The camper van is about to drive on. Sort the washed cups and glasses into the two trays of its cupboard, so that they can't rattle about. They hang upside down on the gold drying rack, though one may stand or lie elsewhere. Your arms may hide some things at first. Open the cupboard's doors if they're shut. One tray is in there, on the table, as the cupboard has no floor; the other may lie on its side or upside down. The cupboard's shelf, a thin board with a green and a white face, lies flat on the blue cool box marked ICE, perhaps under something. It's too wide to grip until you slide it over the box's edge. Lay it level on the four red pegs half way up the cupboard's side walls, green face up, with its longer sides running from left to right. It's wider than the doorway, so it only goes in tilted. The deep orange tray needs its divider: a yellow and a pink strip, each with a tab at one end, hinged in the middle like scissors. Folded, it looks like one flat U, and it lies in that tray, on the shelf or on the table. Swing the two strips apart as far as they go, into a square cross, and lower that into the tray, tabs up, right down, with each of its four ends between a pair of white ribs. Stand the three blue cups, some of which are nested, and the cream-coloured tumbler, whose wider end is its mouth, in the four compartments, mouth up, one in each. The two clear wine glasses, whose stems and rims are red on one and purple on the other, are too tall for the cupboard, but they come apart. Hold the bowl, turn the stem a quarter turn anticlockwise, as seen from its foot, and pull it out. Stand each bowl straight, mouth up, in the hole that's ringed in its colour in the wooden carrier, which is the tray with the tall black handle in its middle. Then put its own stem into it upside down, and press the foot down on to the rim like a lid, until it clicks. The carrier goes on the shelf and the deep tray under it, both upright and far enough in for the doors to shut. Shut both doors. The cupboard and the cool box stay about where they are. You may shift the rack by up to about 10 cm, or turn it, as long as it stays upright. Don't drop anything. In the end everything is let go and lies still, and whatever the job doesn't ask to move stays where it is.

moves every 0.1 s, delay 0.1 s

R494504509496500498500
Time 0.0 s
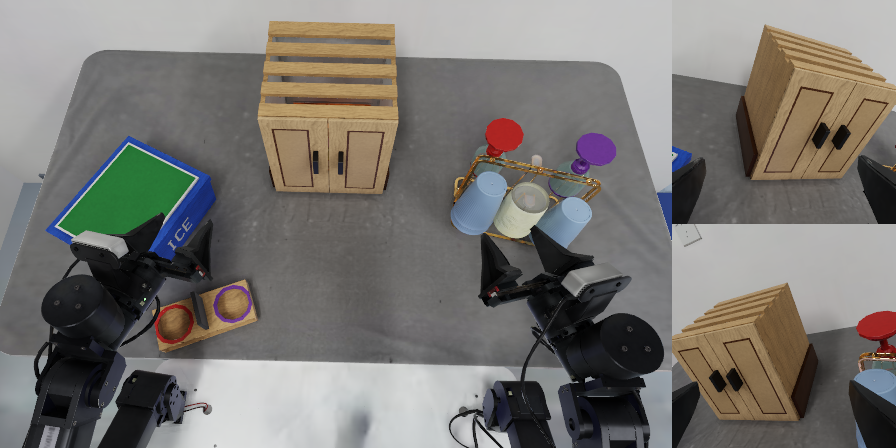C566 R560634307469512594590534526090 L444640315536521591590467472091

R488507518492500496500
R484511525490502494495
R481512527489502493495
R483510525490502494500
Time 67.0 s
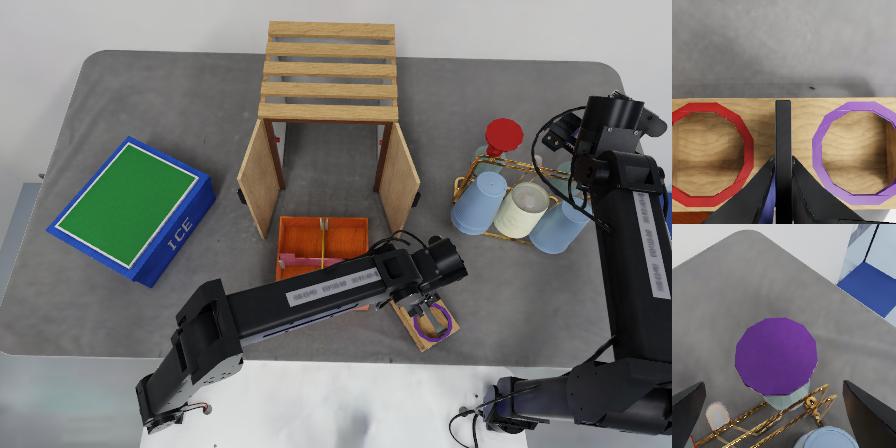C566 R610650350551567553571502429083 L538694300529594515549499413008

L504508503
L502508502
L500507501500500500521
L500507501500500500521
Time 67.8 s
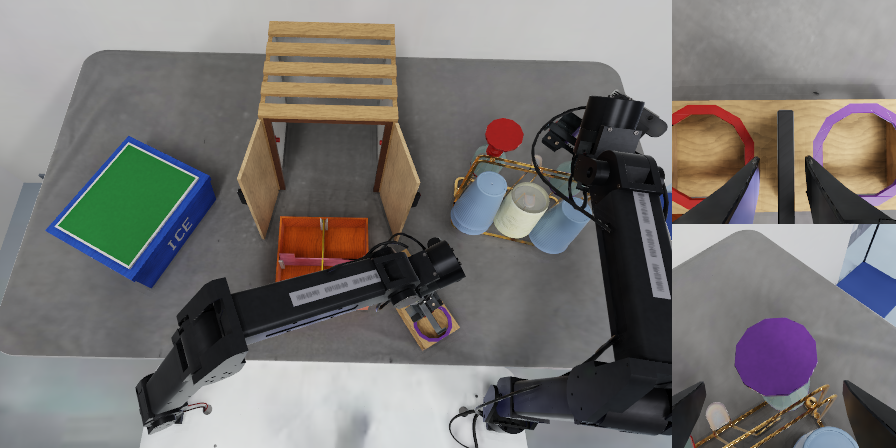C566 R610650350551567553571502429083 L539695301531594517549499413027

L500503500
L498496499
L496489498
L495484497
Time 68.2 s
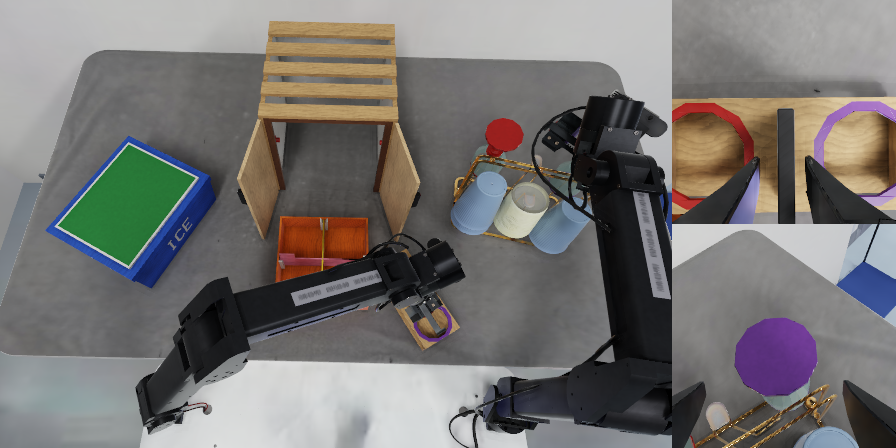C566 R610650350551567553571502429083 L538696301530594516549499413027

L496481497
L496484497
L496487496
L498491497
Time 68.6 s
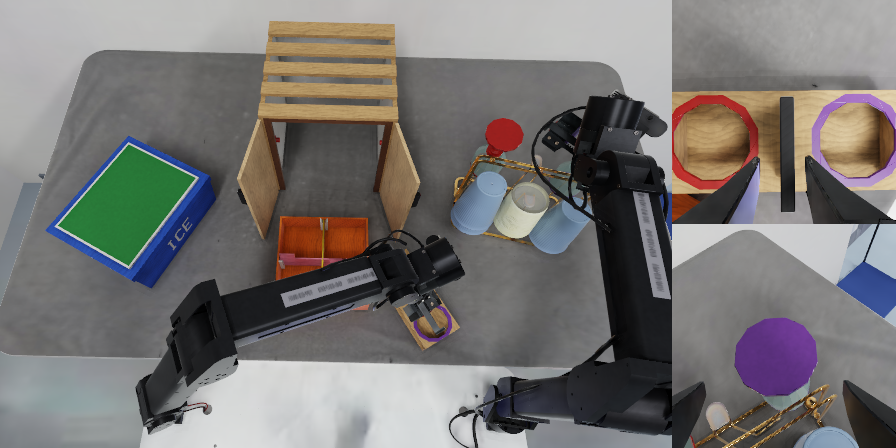C566 R610650350551567553571502429083 L537691300530594516549499413027

L499491497
L498490498
L497489497
L498489497
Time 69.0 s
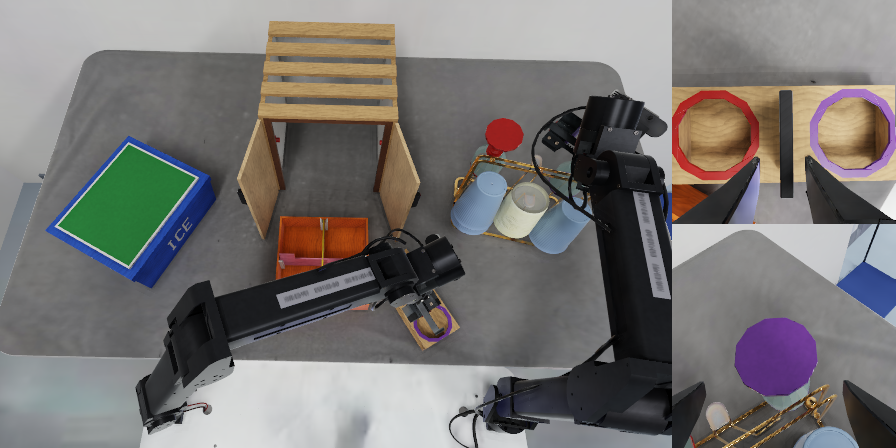C566 R610650350551567553571502429083 L536689300530594516549499413027

L498491497
L499494498
L500495498
L500496499
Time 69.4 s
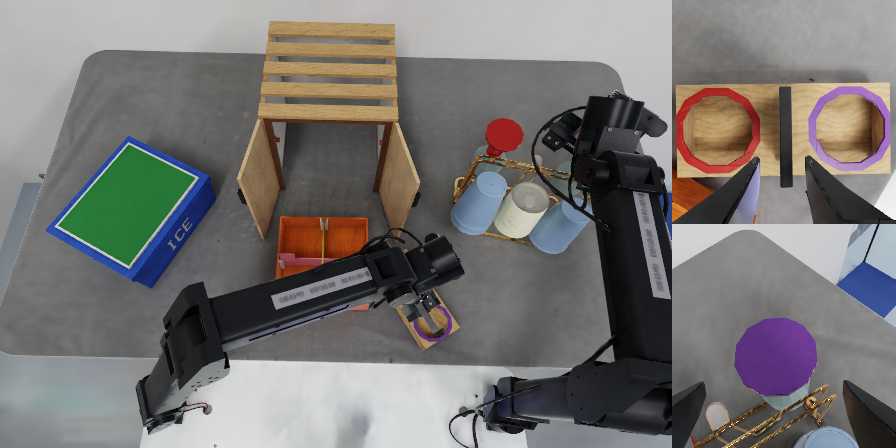C566 R610650350551567553571502429083 L536687299530594516549499413027

L500496499
L500496499
L501497499
L501498499
hold
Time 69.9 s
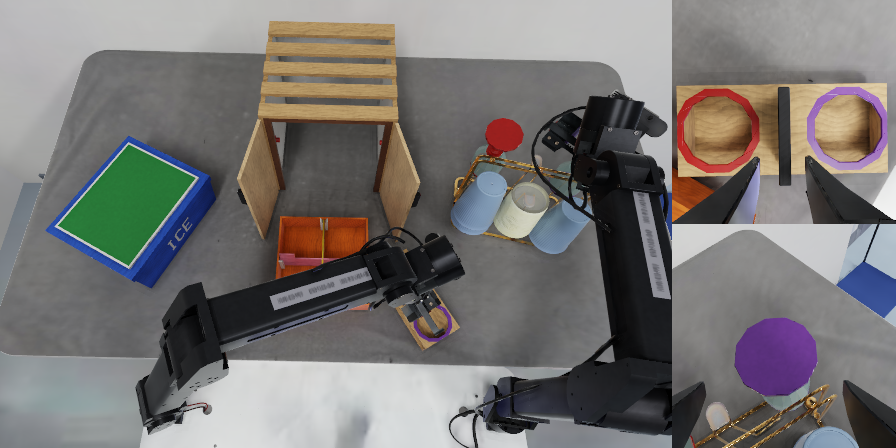C566 R610650350551567553571502429083 L536686299530594516549499413027

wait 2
R503504504500499499500 L499497497504501500500
R506508508500499498500 L498494493508502501500
R510513512500498497500 L495490490514504501500
R511514515500498496500 L493488489517505501500
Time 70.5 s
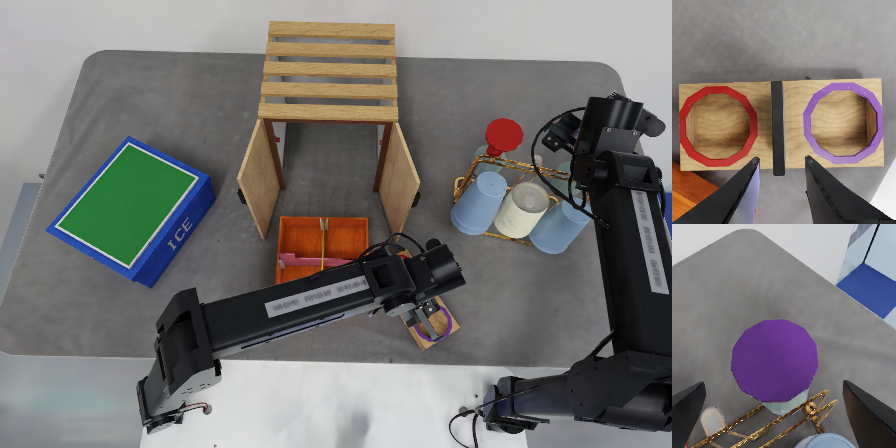C566 R612653352552567553571500430083 L535684296530593523546507412027

R512513516500498497500 L489485491519507501506
R511511515 L486483492521508500506
R509509511 L482481492521509499511
R507507509 L481478491521510499508
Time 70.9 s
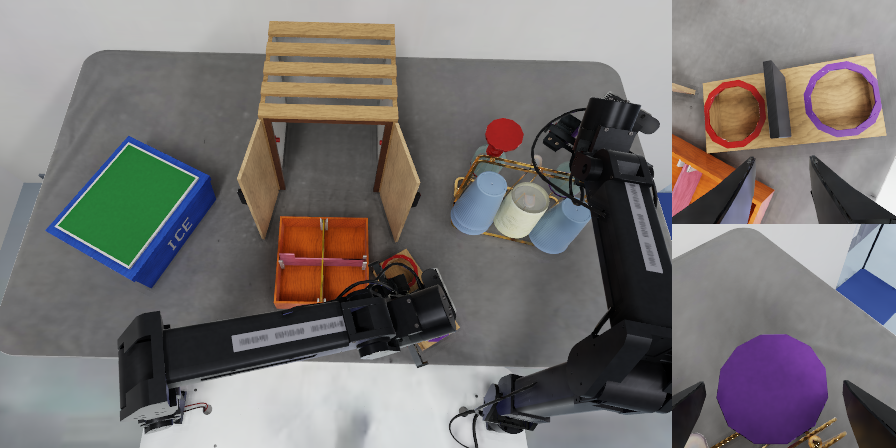C566 R617658357553566553572498431083 L528678291534585541537528411037

R504503506 L480476491520510499513
R501501504 L479475490520511499510
R499499502501500499460 L480473489520511499514
R500499502501500499460 L482471488520510499510
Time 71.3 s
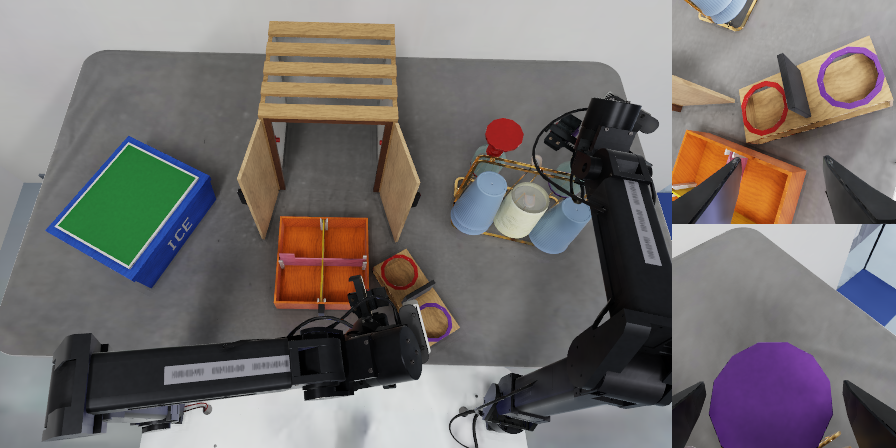C566 R618660358553566553573498431070 L520668286543572555525549416054

R500499501501500499471 L490481493513506499505
R500499501500500499475 L491480493513505500509
R500499501500500499475 L489475489515507501509
R500499500500500500476 L491477491513506500505
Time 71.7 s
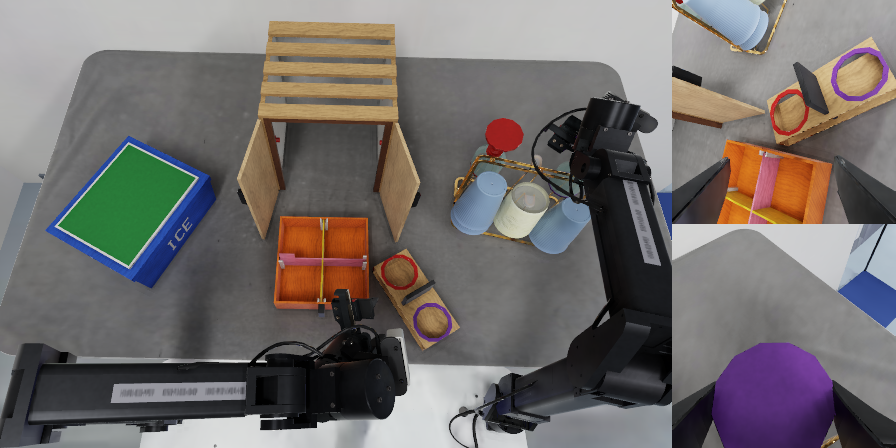C566 R618660358553566554573497431066 L515659281550561562517563424066

L493476492513505501510
L493472489515505502509
L493473490513504502505
R500494500 L492470493513504502507
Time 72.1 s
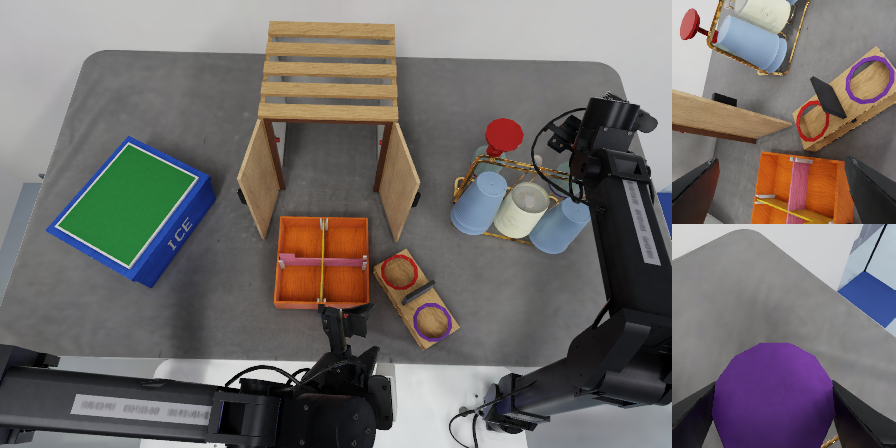C566 R618659358553566554573497431066 L513649277554550567511575434075

R500489500 L491467493515505503506
R500487500 L491467493514504502500
R500480501 L487461496516504503500
R500473501 L482454498518505504500
